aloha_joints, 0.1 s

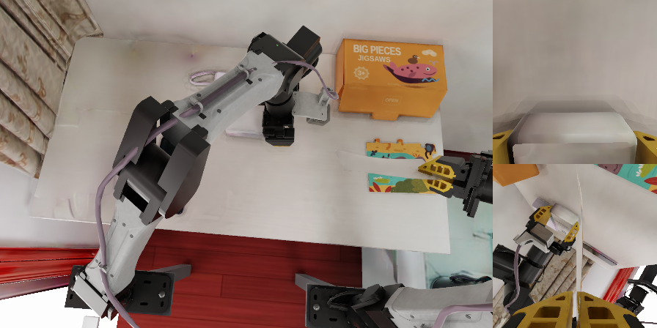R joints -46 106 72 -89 -52 11, 259 -317 143, 34 79 -51, -84 0 -55, 2. L joints -36 139 116 -61 11 55, 383 -72 22, -3 -21 -98, -100 2 2, 74. Camera 97 -7 698, 26 2 -97, 8 -100 0
[-0.624, 2.422, 2.022, -1.070, 0.192, 0.957, 0.78, -0.802, 1.852, 1.257, -1.547, -0.911, 0.197, 0.02]

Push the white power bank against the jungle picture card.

[-0.636, 2.368, 1.942, -1.034, 0.164, 0.923, 0.67, -0.802, 1.852, 1.257, -1.547, -0.911, 0.197, 0.01]
